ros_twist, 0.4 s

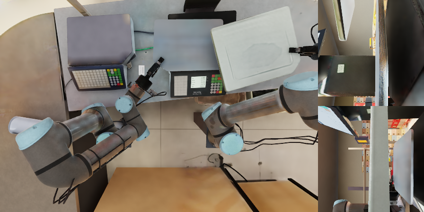R 442 -534 278, 3 100 4, 0 4 -100, 26. L 413 44 186, 79 -62 -1, -1 1 -100, 17. Camera 274 35 1255, -8 2 -100, 0 -100 -2

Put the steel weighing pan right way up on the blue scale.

right_twist: {linear: {x: 0.000, y: 0.000, z: 0.000}, angular: {x: 0.00, y: 0.00, z: 0.00}}
right_gripper: {position: 0.000}
left_twist: {linear: {x: -0.004, y: -0.012, z: 0.006}, angular: {x: 0.01, y: -0.02, z: 0.05}}
left_gripper: {position: 0.000}
